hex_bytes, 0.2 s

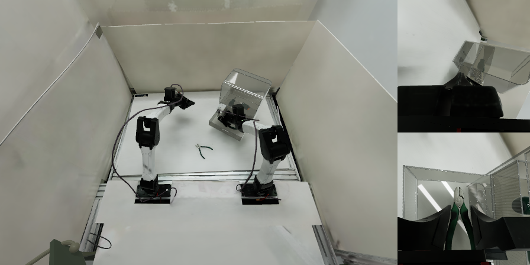R 147 867 641, -55 54 64, 57 -33 76, 42. L -64 804 737, 63 47 61, 41 -88 25, 0. Camera 954, -2 85 52, 100 2 0

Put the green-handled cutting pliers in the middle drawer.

7FF8017F97FA7FF80A5E5800800800800800800FFF
